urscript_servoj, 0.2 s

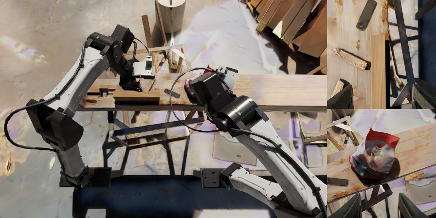R joints 36 74 75 -64 34 46, 289 -204 262, 65 -22 -73, -31 -95 1, 39. L joints -24 118 114 -78 22 64, 363 67 179, -3 -41 -91, -100 0 3, 60. Camera 38 -22 812, 32 -1 -95, 1 -100 1
servoj([0.6364, 1.2830, 1.3171, -1.1094, 0.5948, 0.7962]) # right
rq_move(154) # right
servoj([-0.4182, 2.0532, 1.9915, -1.3540, 0.3895, 1.1135]) # left
rq_move(100) # left

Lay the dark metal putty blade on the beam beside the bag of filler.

rq_move(151) # right
servoj([-0.4209, 2.0371, 1.9925, -1.3540, 0.3909, 1.1129]) # left
rq_move(99) # left
